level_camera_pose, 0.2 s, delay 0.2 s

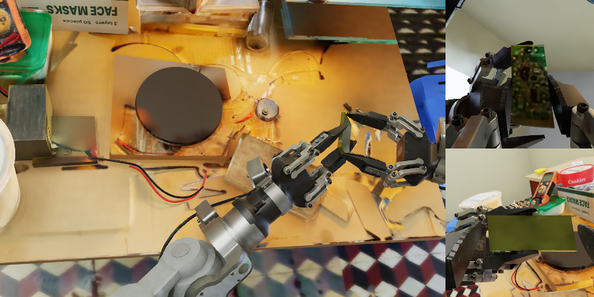R 294 581 303, -96 7 28, 29 24 92, 83. L 291 584 300, 72 -32 62, -62 -69 37, 30. Camera 847, 17 90 41, 98 -18 0
R574645326404507528529524592083 L573646325572468562438431537030

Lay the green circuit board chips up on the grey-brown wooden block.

R576645325404507528529524592091 L570648324575473560445425536000
